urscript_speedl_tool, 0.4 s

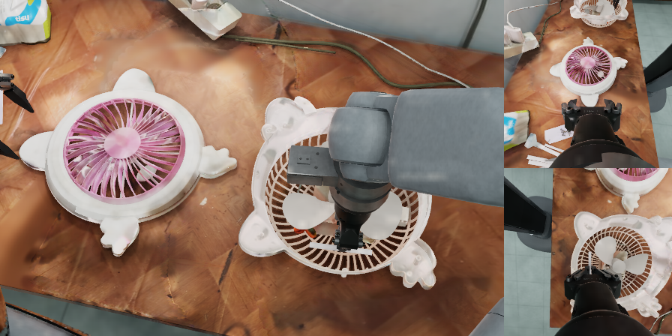R 131 932 386, 0 100 -1, 14 1 99, 6. L -360 927 576, 43 90 -4, -11 0 -99, 86. Camera 986, 0 87 48, 100 0 0

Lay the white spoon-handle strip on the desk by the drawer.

speedl(in_tool([-0.001, 0.007, -0.151, -0.01, 0.00, 0.00]), a=5) # right
rq_move(255) # right
speedl(in_tool([0.000, 0.000, 0.000, 0.00, 0.00, 0.00]), a=5) # left
rq_move(40) # left
